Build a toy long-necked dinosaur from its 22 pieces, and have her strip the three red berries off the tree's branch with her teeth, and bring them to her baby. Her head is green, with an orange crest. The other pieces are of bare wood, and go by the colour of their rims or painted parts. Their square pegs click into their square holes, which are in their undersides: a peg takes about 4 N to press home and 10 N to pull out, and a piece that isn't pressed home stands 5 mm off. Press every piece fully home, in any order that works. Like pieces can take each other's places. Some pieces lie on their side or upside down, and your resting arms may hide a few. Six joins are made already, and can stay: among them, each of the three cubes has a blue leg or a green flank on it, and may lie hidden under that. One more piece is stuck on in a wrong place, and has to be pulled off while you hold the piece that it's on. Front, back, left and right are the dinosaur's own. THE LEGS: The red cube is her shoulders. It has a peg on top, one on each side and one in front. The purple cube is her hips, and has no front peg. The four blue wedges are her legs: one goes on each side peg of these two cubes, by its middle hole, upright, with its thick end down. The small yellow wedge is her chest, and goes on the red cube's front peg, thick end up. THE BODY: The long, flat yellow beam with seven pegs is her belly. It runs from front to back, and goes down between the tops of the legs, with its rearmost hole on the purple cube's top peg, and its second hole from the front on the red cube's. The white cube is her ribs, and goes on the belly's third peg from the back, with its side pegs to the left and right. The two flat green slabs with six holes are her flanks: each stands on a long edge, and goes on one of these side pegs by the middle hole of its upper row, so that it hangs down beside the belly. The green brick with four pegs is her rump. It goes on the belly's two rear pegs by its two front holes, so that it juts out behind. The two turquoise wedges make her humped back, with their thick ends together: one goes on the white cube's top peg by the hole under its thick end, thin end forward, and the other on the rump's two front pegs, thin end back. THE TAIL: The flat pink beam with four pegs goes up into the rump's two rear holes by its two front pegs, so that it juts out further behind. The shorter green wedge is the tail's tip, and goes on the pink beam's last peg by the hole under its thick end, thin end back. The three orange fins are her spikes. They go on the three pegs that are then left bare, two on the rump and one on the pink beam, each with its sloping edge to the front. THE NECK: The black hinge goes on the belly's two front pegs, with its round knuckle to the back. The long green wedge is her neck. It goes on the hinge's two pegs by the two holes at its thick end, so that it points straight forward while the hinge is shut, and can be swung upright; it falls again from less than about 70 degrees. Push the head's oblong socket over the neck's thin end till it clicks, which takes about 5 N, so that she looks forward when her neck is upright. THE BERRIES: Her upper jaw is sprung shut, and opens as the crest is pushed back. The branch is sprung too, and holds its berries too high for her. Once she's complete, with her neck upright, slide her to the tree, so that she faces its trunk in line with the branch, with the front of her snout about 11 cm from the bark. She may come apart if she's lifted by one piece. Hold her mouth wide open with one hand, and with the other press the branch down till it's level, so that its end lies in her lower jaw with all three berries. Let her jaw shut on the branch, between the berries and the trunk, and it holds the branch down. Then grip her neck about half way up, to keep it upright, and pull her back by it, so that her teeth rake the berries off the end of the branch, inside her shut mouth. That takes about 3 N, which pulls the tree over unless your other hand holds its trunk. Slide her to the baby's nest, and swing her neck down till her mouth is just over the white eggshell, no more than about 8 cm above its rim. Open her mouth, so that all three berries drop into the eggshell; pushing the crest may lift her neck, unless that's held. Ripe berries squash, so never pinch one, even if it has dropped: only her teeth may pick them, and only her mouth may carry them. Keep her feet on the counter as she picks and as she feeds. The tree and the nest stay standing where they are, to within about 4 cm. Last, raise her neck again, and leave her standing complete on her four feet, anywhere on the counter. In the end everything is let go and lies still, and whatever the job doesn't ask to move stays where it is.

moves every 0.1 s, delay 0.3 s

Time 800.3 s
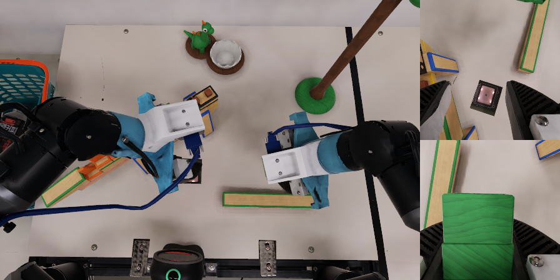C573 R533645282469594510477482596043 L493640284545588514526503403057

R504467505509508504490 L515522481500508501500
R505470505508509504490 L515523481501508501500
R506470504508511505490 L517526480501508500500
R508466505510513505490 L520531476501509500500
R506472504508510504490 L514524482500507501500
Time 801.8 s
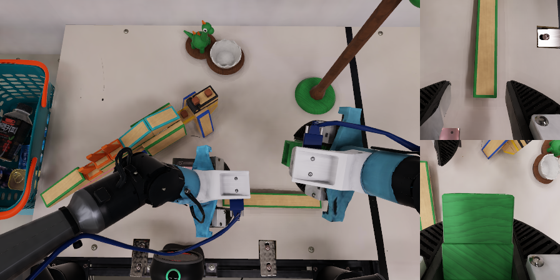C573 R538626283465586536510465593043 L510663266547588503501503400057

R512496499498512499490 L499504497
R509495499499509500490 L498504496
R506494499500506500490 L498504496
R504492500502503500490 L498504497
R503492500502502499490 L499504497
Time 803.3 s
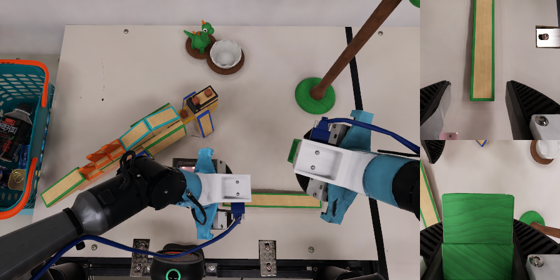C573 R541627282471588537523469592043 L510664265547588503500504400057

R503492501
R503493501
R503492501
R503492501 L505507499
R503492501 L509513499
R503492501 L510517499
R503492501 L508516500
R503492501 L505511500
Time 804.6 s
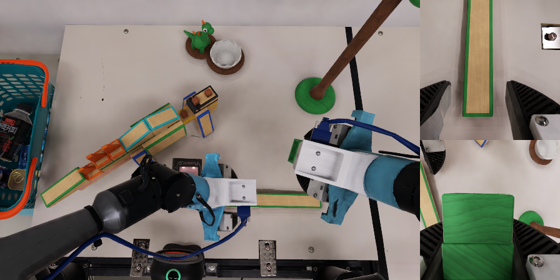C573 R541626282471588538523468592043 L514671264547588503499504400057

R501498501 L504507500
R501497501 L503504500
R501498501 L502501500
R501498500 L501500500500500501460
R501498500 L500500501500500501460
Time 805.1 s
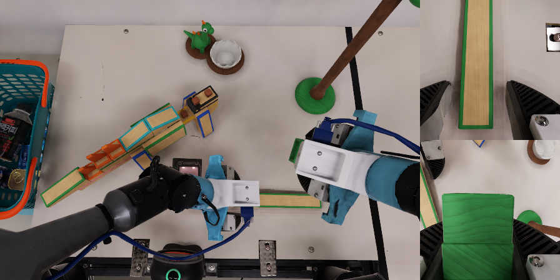C573 R541626282471588539524467591043 L515674264547588503500504400057

R501498501 L500500501500500501460
R501498501 L501500501500500501469
R501498501 L501500501500500500469
R501498501 L501500501500500500469
R501498500
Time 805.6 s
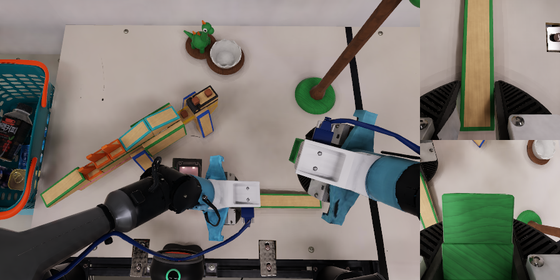C573 R541626282471588539524467591043 L515674264546589503499504400031

hold
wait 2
L500488501
L500477501
L492466502501501499490
L485458504503501497490
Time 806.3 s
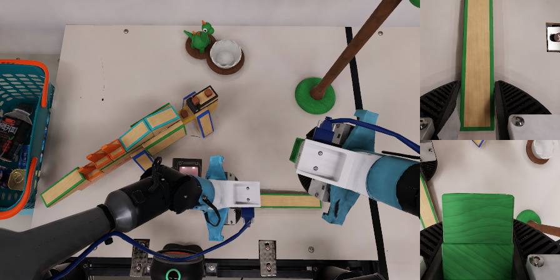C573 R541625282472587539524467591043 L515674264546589503499504400031

L483461505504501497490
L479463507505500497490
L474464507505500498490
L471463505506501498490
L469465505506501499490
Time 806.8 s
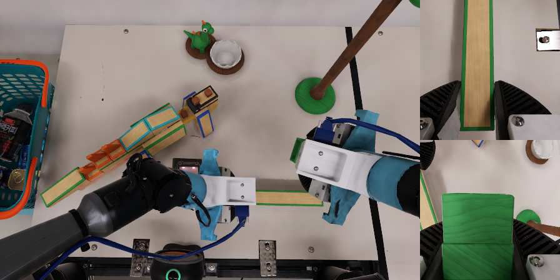C573 R542625282472587539524467591043 L511661266548587506498508400031

L467466505507501499490
L466468504507500500490
L464470504509499501490
L462472503510498502490
L461474503510497502490
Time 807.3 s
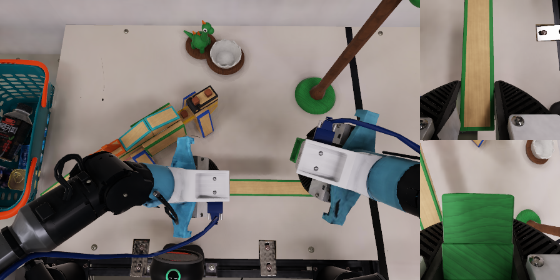C573 R542625282472587539524467591043 L499645270551585515499518402031

L459477502510494504490
L457479501510492505490
L461483500509491506490
L463483496509488508490
L465482492510486510490
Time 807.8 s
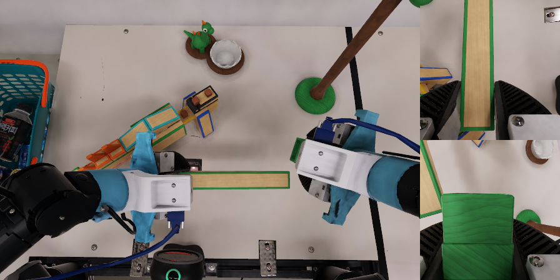C573 R542625282472587539524467591043 L485636272547584529502531405031

R499505500500494497490 L475487494507488507490
R499510499500489494490 L485490500504492503490
R497521498501485492490 L494492502502496499490
R497531497500484491490 L498492502
R497533498500485492490 L498492501
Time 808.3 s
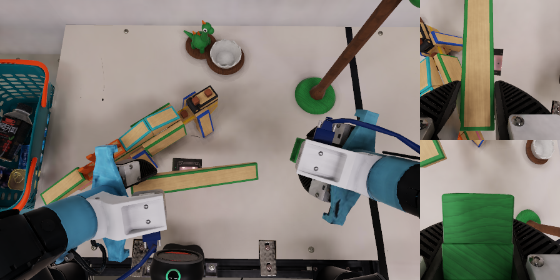C573 R542626282472588539518465592043 L473632269532585542510541409031

R493526499501489494490 L498492501
R489519500501492496490 L498493501
R488515500501494497490 L498493501
R490512500500496498490 L499493501
R491512500500497498490 L499493501
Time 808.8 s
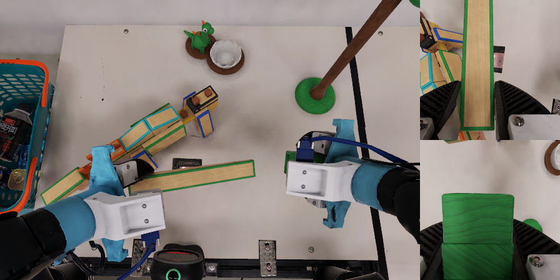C573 R540634280473590535500463593043 L473632269532585542510541410031

R492511500499497498490 L498493501
R492512500499498498490 L498493501
R492511500499498498490 L498493501
R494510500 L498493501
R496509501 L499493501
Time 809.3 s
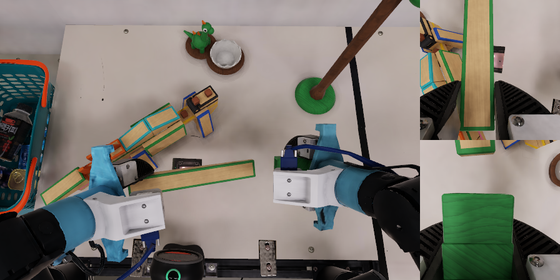C573 R536636279474590535494462592043 L473632269532585542510541410031

R498508502 L499495501
R499507502 L499496502
R499506501 L499497501
R499506501 L499497501
R499506501 L499498501
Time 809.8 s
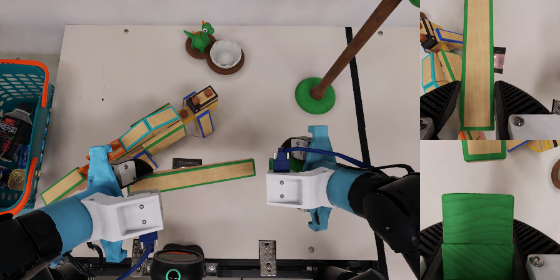C573 R535638279474590535493463592043 L473631269533584543511542410031

R499506501 L499498501
R499506501 L499498501
R500505501 L499498501
R500504501 L499498501
L499498501
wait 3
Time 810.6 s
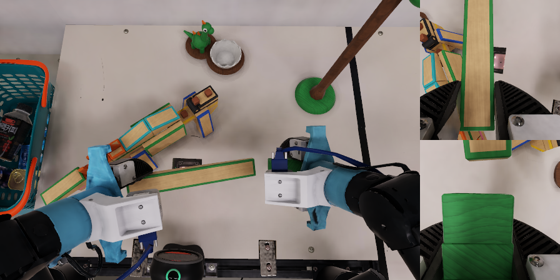C573 R534639279474591534493463593043 L473630269533584543511542410031

R499501499
R498501498
R497501498
R495500499
R495499499
R495499499
R495498500
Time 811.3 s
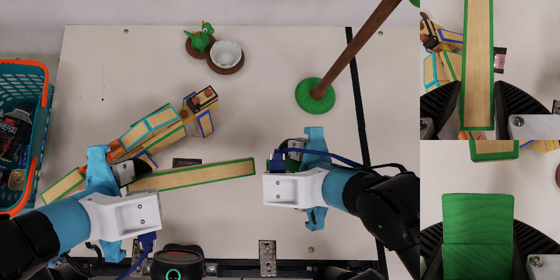C573 R533640279474591534492463593042 L473630270533584543512542410031

R494498500
R494497501
R493497501
R494496502
R494496503
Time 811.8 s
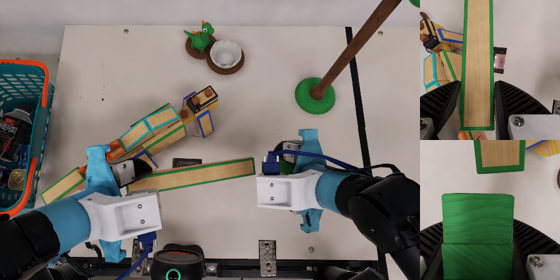C573 R531640278475591533492464593042 L473630270533584543512542410031

R495495503
R495495503
R494497503
R492498502
R494498503
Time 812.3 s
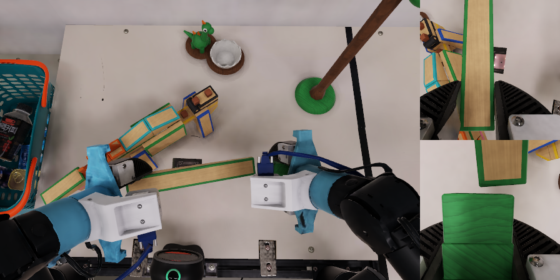C573 R530640278475591532492465593042 L473630270533584543512542410031

R496498504
R497498506
R497498506
R496498507
R496498508
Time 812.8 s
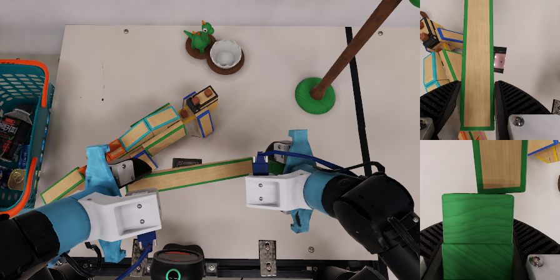C573 R528641278475591533492464593042 L473630270533584543512542410031

R496497508
R497496508
R497496507 L502499500
R497496507
R497496506
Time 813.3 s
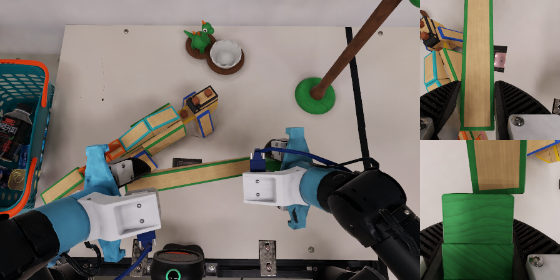C573 R528642280476592532492465593042 L472630270532584544512542410031

R497495504
R497495503
R497495503
R497495503
R497495503
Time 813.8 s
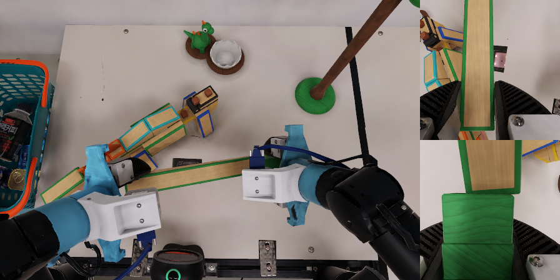C573 R528643281476591533492464593042 L472630270532584544512542410031

R497495503
R497495503
R497496502
R497497501
R498498500
R498498500
R498498501
R497498500
R497498500
R498498500
R498498501
R498498501
R498498500
R503496501
R508494501
R508493497
R507492491
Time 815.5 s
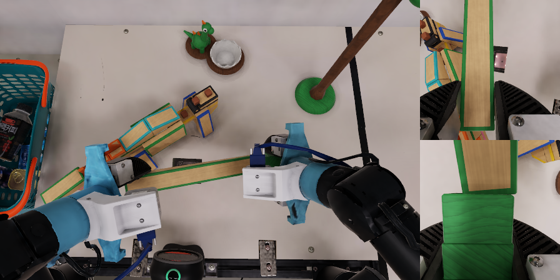C573 R528642281475591533492464593042 L473630270533584544512542410031

R506494489 L497502501
R504496491 L497502501
R502498494 L497502501
R500499495 L496502501
R499499495 L496502501
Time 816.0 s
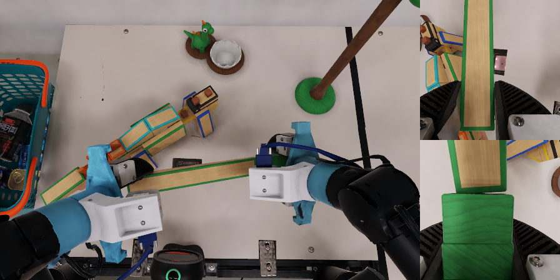C573 R529640281474590534492463592042 L474630270534583544511543410031

R498499495 L497502501
R496501496 L497502501
R494502496 L497502501
R494502496 L497502501
R495501497 L497502501
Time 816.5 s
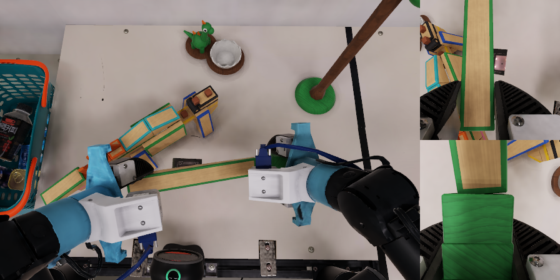C573 R529640281475590535492463592042 L474630270534583544511543410031

R495501499 L498501501
R495501499 L499501501
R495500500
R495500501
R495500501
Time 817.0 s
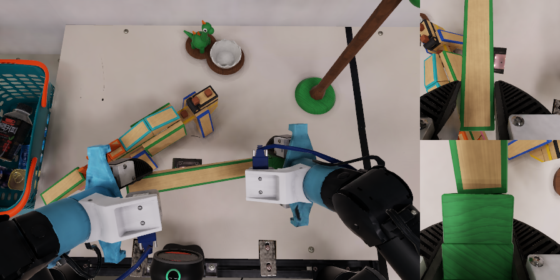C573 R528640281476591534492463593042 L473630269533584543511542410031

R495500501
R496500501
R496500501
R496500501
R496500501
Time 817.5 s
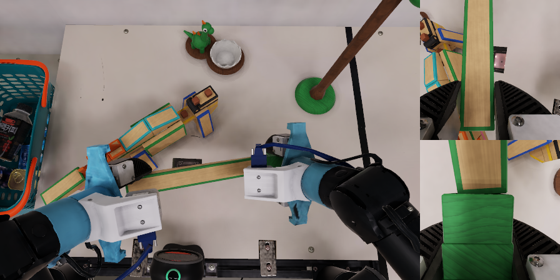C573 R528641281476591534492463593042 L473630270533584544511542410031

R496499500
R497499500
R497499500
R497499500
R497499500
R497499500
R497499500
R497499500
R497499500
R498499500
R498499500
R498499500
R498499500
R503497500
R509496499
R510494495
R509492490
